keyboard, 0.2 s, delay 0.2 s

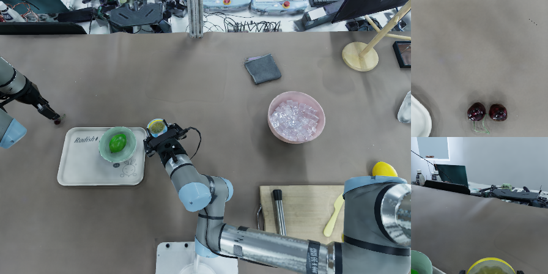R -164 717 292, -47 37 80, 86 -1 51, 58. L -570 757 375, 0 100 0, -70 0 71, 76. Camera 823, 0 94 34, 100 0 0

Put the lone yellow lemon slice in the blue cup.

R> f2 x40
